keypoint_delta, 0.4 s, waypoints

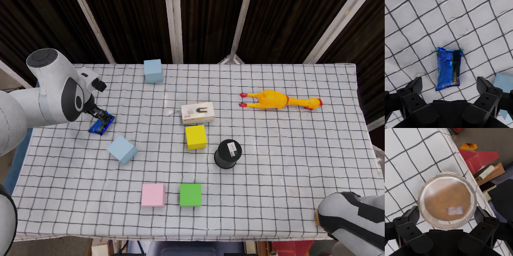R 460 777 7, 0 100 0, -51 0 -86, 85. L -346 753 348, 0 100 0, 87 0 -50, 85. Camera 838, 1 93 37, 100 -1 0

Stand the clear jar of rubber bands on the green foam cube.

R519501489496499498504500504 L500500500496500502504500498
